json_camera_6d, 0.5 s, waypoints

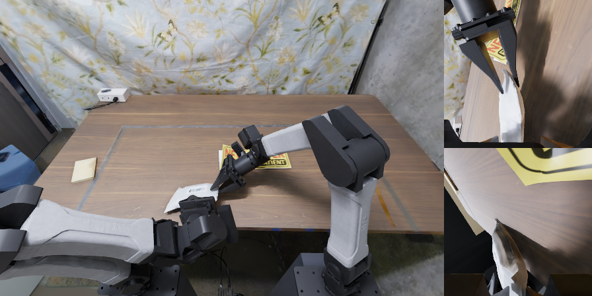R -21 132 658, -81 53 27, 59 73 34, 18. L -86 175 635, 19 -30 94, 26 93 25, 54. Camera 623, -2 -69 -72
{"right": {"position": [-0.021, 0.132, 0.658], "rotation": [0.017, -0.431, 0.902, 0.591, 0.732, 0.339], "gripper": 0.018}, "left": {"position": [-0.086, 0.175, 0.635], "rotation": [0.949, -0.195, -0.250, 0.257, 0.934, 0.248], "gripper": 0.054}}

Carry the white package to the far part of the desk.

{"right": {"position": [-0.020, 0.133, 0.659], "rotation": [0.018, -0.430, 0.903, 0.595, 0.730, 0.336], "gripper": 0.000}, "left": {"position": [-0.082, 0.173, 0.635], "rotation": [0.943, -0.205, -0.263, 0.273, 0.927, 0.255], "gripper": 0.000}}
